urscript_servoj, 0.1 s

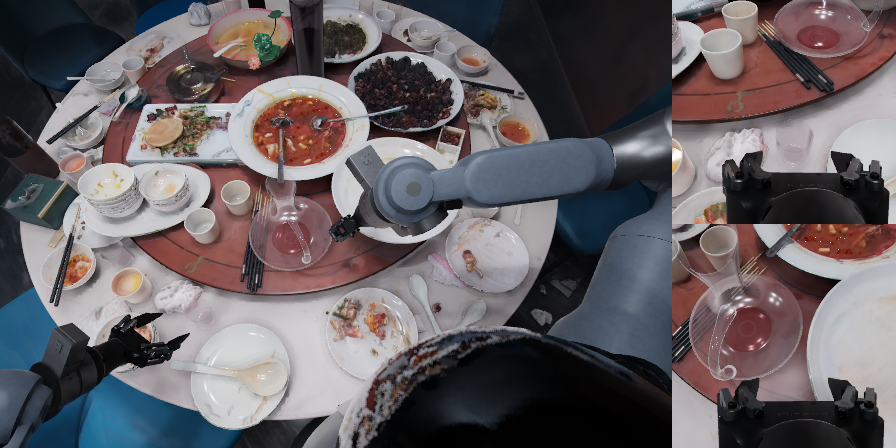R joints -131 -34 103 127 155 -25 68, 430 -141 197, 40 9 -91, 19 -98 -1, 75. L joints 140 -1 -92 -111 -54 22 37, 415 264 114, 35 -57 -74, -85 -53 0, 76. Camera 91 48 886, 45 -21 -87, -43 -90 0
servoj([-2.2788, -0.5908, 1.7973, 2.2182, 2.7124, -0.4431, 1.1870]) # right
rq_move(70) # right
servoj([2.4490, -0.0154, -1.6102, -1.9440, -0.9498, 0.3794, 0.6544]) # left
rq_move(67) # left

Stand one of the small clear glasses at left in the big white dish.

servoj([-2.2308, -0.4367, 1.7457, 2.2255, 2.6700, -0.4673, 1.1897]) # right
rq_move(68) # right
rq_move(69) # left
